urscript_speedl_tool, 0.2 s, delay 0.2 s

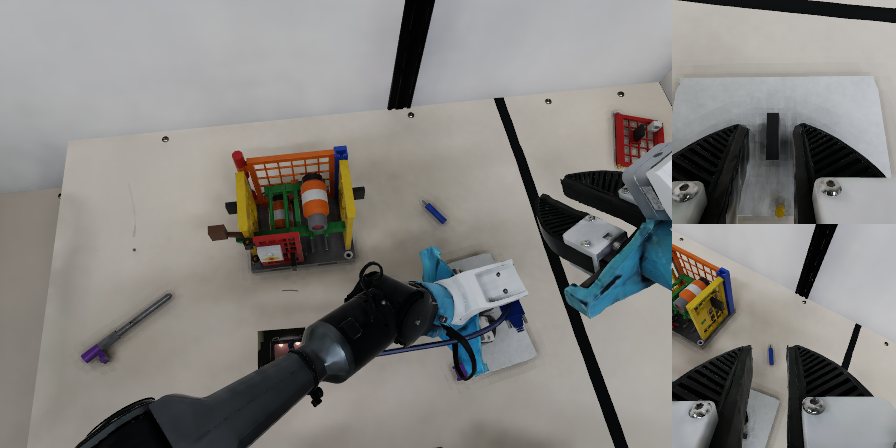R 217 394 207, -40 58 71, 80 -16 58, 22. L 203 647 165, 61 77 19, 27 2 -96, 26. Camera 686, 0 91 42, 100 0 0

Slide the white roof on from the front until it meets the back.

speedl(in_tool([-0.001, 0.000, 0.001, 0.00, 0.00, 0.00]), a=5) # right
rq_move(203) # right
speedl(in_tool([0.000, 0.000, 0.000, 0.00, 0.00, 0.00]), a=5) # left
rq_move(188) # left
